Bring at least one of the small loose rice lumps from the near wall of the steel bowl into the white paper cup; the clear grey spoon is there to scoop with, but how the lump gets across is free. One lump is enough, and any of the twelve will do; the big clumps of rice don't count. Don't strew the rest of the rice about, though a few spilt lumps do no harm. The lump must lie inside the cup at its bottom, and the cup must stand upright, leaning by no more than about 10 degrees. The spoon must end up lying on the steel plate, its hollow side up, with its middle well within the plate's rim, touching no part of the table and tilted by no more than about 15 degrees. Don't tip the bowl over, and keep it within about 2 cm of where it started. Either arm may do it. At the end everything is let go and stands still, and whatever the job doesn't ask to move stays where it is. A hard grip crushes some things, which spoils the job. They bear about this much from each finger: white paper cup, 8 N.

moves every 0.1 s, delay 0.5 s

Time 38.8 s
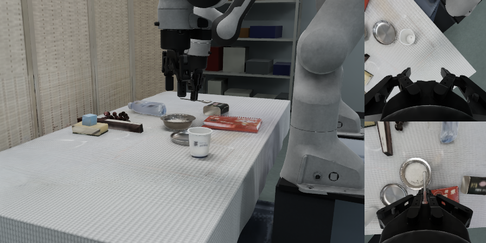C514 R509566599493600502543502590008e605432593 L495542488499600500538500407085e603431467

R484505460503502502492
R484506467502501502492
R481509466502501502492
R479511469502501502492
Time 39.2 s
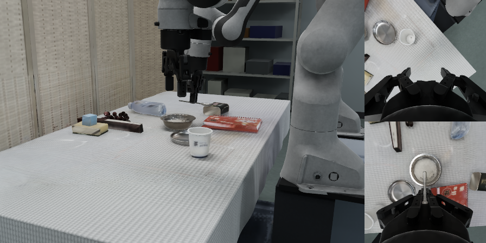C514 R509566588492600502543501590008e605432591 L495542488499600500538500407085e603431467

R478513470503501502492
R478513472
R479513475
R480512480
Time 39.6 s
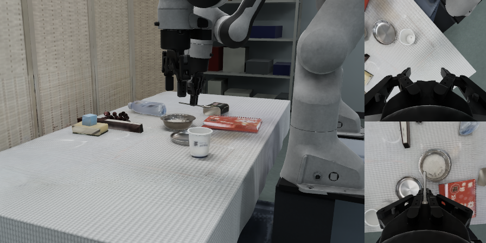C514 R509566577491600503543501590008e604432589 L495542488499600500538500407085e603431467

R481511484
R482510487
R482509488
R483508488
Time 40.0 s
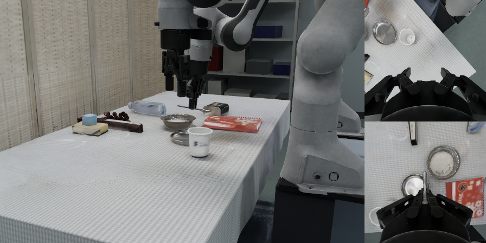C514 R507568569490599504543501590008e602433587 L495542488499600500538500407085e603431467

R483508488
R483509487
R484508490
R484508493
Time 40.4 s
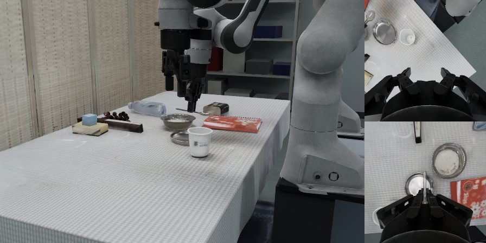C514 R507569566490599504543501590008e600434586 L495542488499600500538500407085e603431467

R484507495
R484507497
R485506497
R485506497
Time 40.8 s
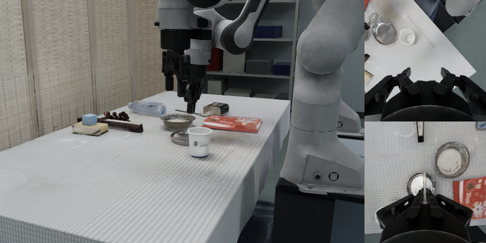C514 R506570563490599504543501590008e599434586 L495542488499600500538500407085e603431467

R487506497
R490506497
R494504499
R498501500
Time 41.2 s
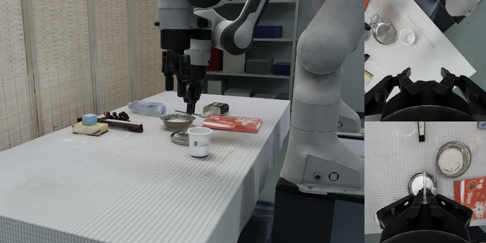C514 R505570562490599504543501590008e597435585 L495542488499600500538500407085e603431467

R501498502
R502496502
R502496502
R503496501
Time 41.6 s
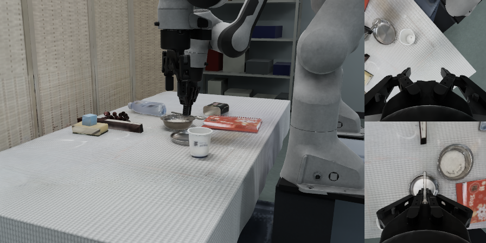C514 R502572561489599505544500590008e595436585 L495542488499600500538500407085e603431467

R503496501
R503496501
R503497501
R504498501
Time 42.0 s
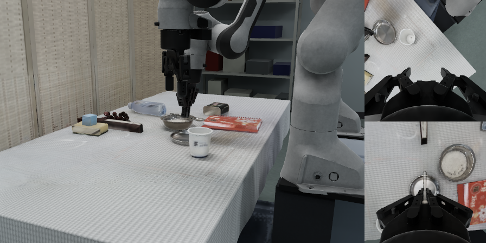C514 R501572561490599505544500590008e593437585 L495542488499600500538500407085e603431467

R504499501
R505500501
R505501502
R504501501
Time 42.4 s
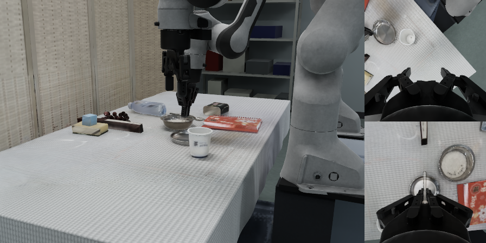C514 R501572561489599505544500590008e594437585 L495542488499600500538500407085e603431467

R502500501
hold
hold
hold
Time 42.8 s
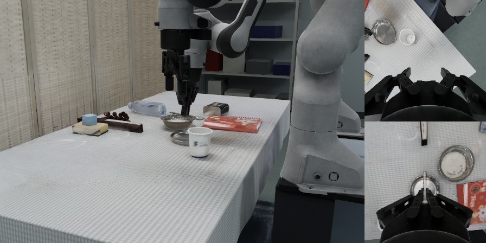C514 R502572561489599505544500590008e594436585 L495542488499600500538500407085e603431467

hold
hold
R499508500
R499515500
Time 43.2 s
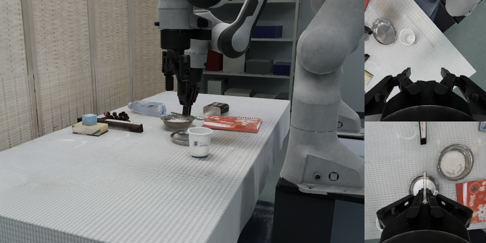C514 R502572561489599506544500590008e595436585 L495542488499600500538500407085e603431467

R499525500
R497533498
R496537497
R495532496
R494528496
R493524496
R492520496
R491518496
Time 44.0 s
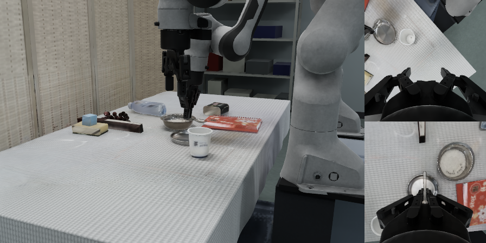C514 R503576562489599506544499590008e592437584 L495542488499600500538500407085e603431467

R491517496
R490517496
R490518496
R490518496
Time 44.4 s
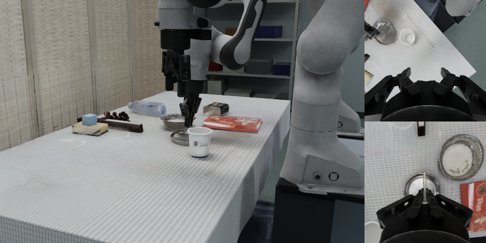C514 R504582562490599506544499590008e588440584 L495542488499600500538500407085e603431467

R490516496
R489513496
R489510496
R488509496
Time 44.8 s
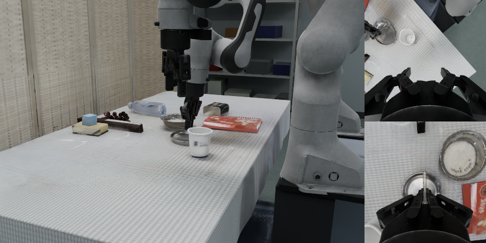C514 R504584562490599506544499590008e587441583 L495542488499600500538500407085e603431467

R488508496
R489508497
R490508497
R493507498
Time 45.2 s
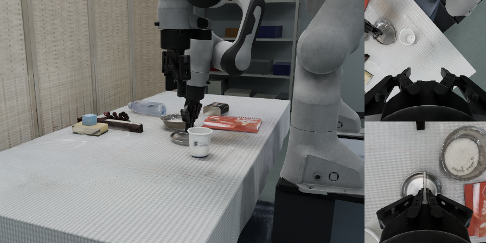C514 R505587562490599506544499590008e585442583 L495542488499600500538500407085e603431467

R496505499
R498502499
R500499500
R502497500
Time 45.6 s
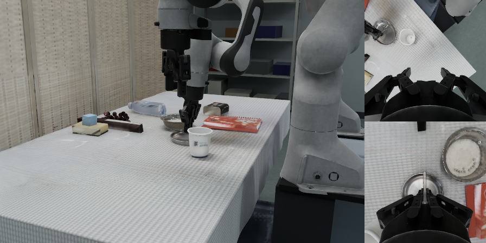C514 R503587562489599506544500590008e584443583 L495542488499600500538500407085e603431467

R502497501
R503497501
R503497501
R503497501
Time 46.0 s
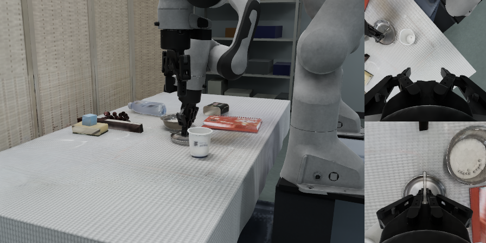C514 R501589561489599505544500590008e582444582 L495542488499600500538500407085e603431467

R503497501
R503497501
R503497501
R503497501500500500518
R503498501500500500518
R503498501500500500518
R503499501500500500507
R503500501
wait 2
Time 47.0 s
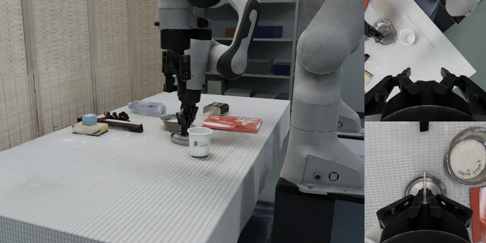C514 R501589561489599505544500590019e582444582 L495542488499600500538500407085e603431467

hold
hold
hold
hold
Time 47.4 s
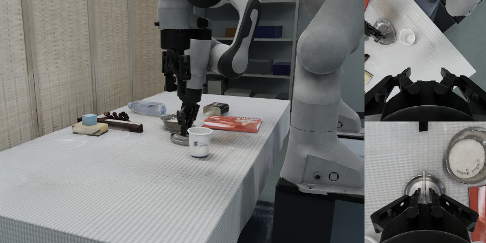C514 R502588561489599505544500590026e583444583 L495542488499600500538500407085e603431467

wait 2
R498495499
R499490500
R499476500499500499500
R500465500499500497500
R503452500497500493500
R504444499495500491500
R502446499495499490500
R500452498495499491500
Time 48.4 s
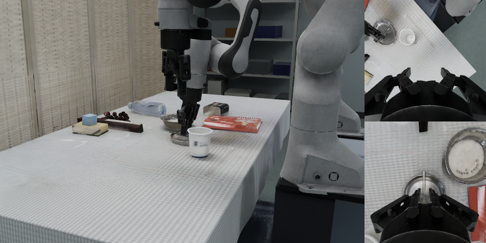C514 R501587561488599505544501590026e585442583 L495542488499600500538500407085e603431467

R500466496495499493500
R500478494495499494500
R500490493495498495500
R500496493496498495500
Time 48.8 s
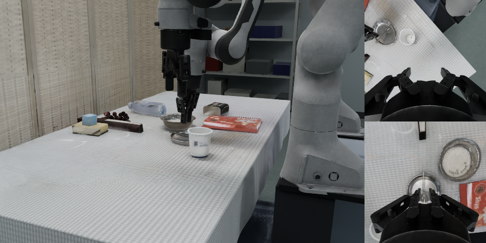C514 R502573562493600504545499589026e592438585 L495542488499600500538500407085e603431467

R500499493496498496500
R499499493496498496500
R499499493496498497500
R499499493496499497500
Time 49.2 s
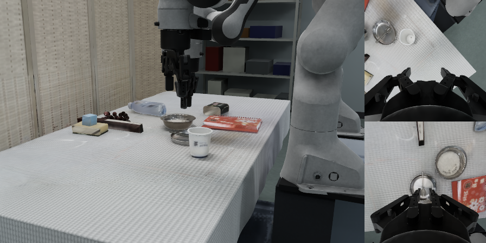C514 R502564563497600503546499589026e598435586 L495542488499600500538500407085e603431467

R498499495497499497500
R498500496
R497502498
R498504498
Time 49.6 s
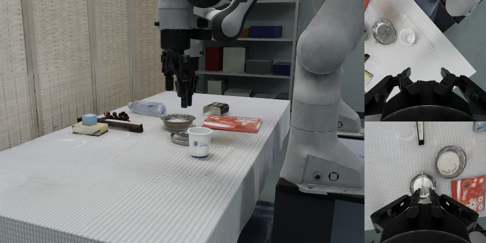C514 R503564562498600503545499589026e598435586 L495542488499600500538500407085e603431467

R499505499
R499504499
R499502500
hold
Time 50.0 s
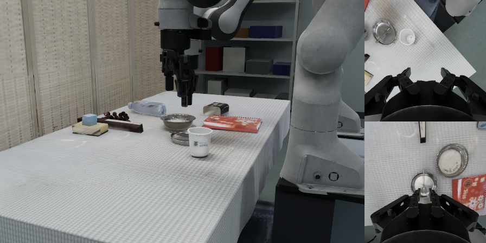C514 R503563561500600500545500590026e598435587 L495542488499600500538500407085e603431467

hold
hold
hold
hold
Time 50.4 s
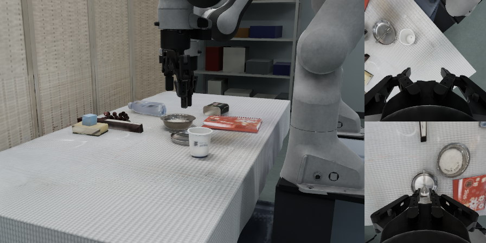C514 R502564561501600500544500590026e597435587 L495542488499600500538500407085e603431467

hold
hold
hold
hold
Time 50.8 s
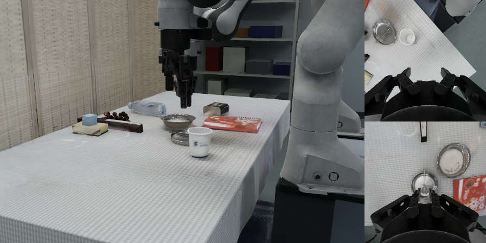C514 R502564561501600500544500590026e596435587 L495542488499600500538500407085e603431467

hold
hold
hold
hold
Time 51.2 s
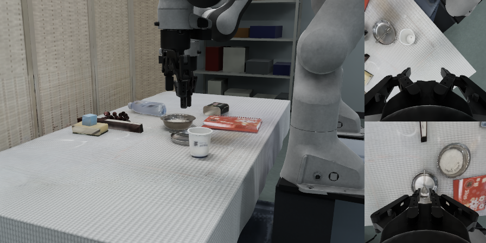C514 R502564561501600500544500590026e596435587 L495542488499600500538500407085e603431467

hold
hold
hold
hold
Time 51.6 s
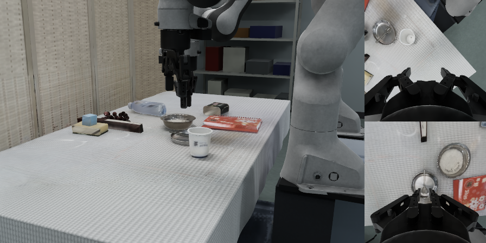C514 R502564561501600500544500590026e596435587 L495542488499600500538500407085e603431467

done
